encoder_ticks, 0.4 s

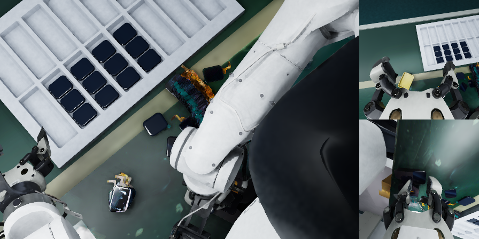R joints -6 -78 -26 -107 -18 -12 62, 173 27 51, -21 10 -97, 91 40 -15, 39. L joints 88 -58 -82 -127 63 17 -56, 458 247 219, 82 -11 -56, -14 -99 -1, 120. Camera 171 104 1068, 16 -14 -98, -65 -76 0
1983,1158,1752,832,1843,1912,2753,39,3049,1390,1115,598,2764,2245,1409,120

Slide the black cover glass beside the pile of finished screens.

1974,1160,1748,835,1834,1916,2749,45,3049,1390,1115,598,2764,2245,1409,120
